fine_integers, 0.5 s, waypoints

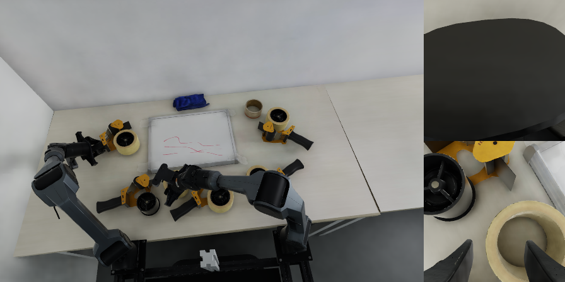R 213 123 100, 21 43 -88, 89 -45 -1, 47. L 455 459 39, 48 -43 -77, 85 44 28, 46. Camera -114 -22 1001, 50 -3 -87, -9 -100 -2
21340,12331,10036,-24005,-14691,-6050,4687,45499,45884,3880,13686,20325,-1266,4565

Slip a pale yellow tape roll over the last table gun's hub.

21353,12352,10050,-24002,-14688,-6057,4630,45287,45845,3595,14030,20373,-1321,68
